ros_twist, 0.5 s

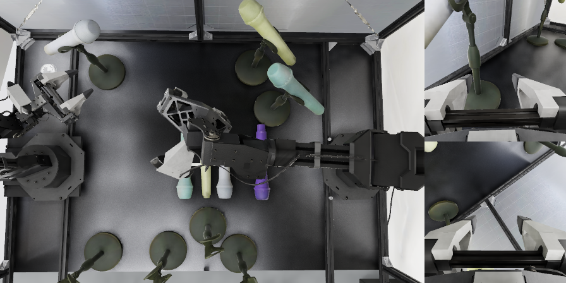R 148 33 277, 55 23 -80, 34 81 47, 64. L 237 343 129, 62 -77 -15, -78 -63 1, 65. Camera 4 -14 927, 8 -1 -100, 0 -100 1

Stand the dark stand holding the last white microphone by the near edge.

right_twist: {linear: {x: 0.010, y: 0.016, z: 0.004}, angular: {x: 0.04, y: -0.05, z: -0.05}}
right_gripper: {position: 0.065}
left_twist: {linear: {x: 0.022, y: 0.024, z: -0.002}, angular: {x: 0.01, y: -0.02, z: 0.14}}
left_gripper: {position: 0.065}
